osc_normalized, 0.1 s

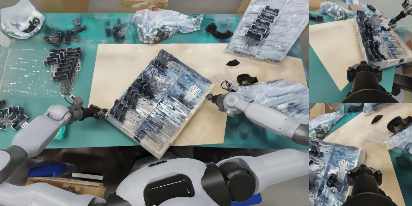R 380 -385 33, 41 4 -91, -58 -76 -29, 0. L 461 169 35, 8 -67 -74, -88 -40 27, 0. Camera 107 11 1148, 28 -8 -96, -28 -96 0

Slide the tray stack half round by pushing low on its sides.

[0.075, -0.004, -0.001, 0.017, 0.003, 0.023, 1.00, -0.051, 0.004, -0.001, 0.025, 0.026, 0.049, 0.99]
